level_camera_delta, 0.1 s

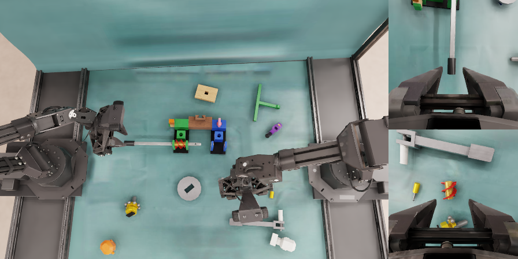R 150 980 77, 18 96 -23, -98 16 -12, 55. L -240 947 248, 52 84 -13, -1 -15 -99, 34. Camera 1039, -1 96 28, 100 1 0

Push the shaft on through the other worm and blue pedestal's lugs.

R508507497498496498500 L494507501502503501501
